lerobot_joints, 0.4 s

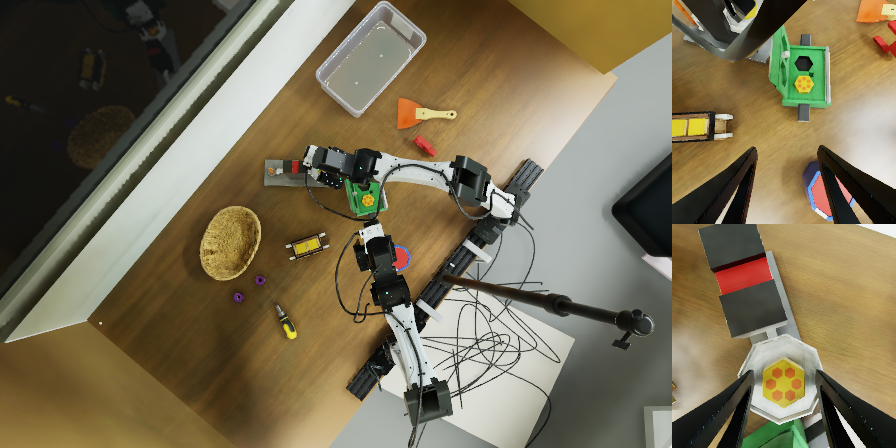R joints 27 129 108 -42 4 7, 491 -7 99, 42 15 -89, 34 -94 0, 57. L joints -35 70 45 -30 -1 0, 262 74 147, 47 -32 -82, -56 -83 0, 57. Camera 314 157 1424, 4 -5 -100, -77 -64 0
{"right_j1.pos": 26.6, "right_j2.pos": 129.1, "right_j3.pos": 108.1, "right_j4.pos": -42.1, "right_j5.pos": 3.7, "right_j6.pos": 6.5, "right_grip.pos": 62, "left_j1.pos": -34.7, "left_j2.pos": 70.2, "left_j3.pos": 44.9, "left_j4.pos": -30.3, "left_j5.pos": -0.7, "left_j6.pos": -0.1, "left_grip.pos": 61}

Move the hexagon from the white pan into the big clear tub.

{"right_j1.pos": 26.6, "right_j2.pos": 129.1, "right_j3.pos": 107.9, "right_j4.pos": -42.1, "right_j5.pos": 3.7, "right_j6.pos": 6.5, "right_grip.pos": 58, "left_j1.pos": -34.7, "left_j2.pos": 70.2, "left_j3.pos": 44.9, "left_j4.pos": -30.4, "left_j5.pos": -0.7, "left_j6.pos": -0.1, "left_grip.pos": 62}
